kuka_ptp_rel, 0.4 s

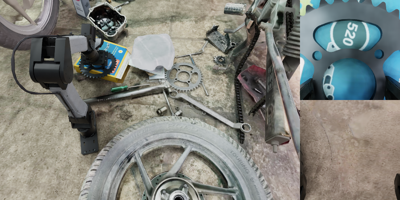R joints -14 76 99 -83 -6 -11, 273 -449 309, 50 -2 -87, -3 -100 1, 98. L joints 74 89 52 -27 -3 0, 85 742 63, 6 44 -90, 97 -25 -5, 79. Camera 184 6 779, 12 53 -84, 97 -24 -1

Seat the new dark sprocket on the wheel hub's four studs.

L: PTP_REL {A1 -0.19, A2 -1.54, A3 8.47, A4 -11.14, A5 -0.37, A6 -0.08}
L: GRIP(37.7)
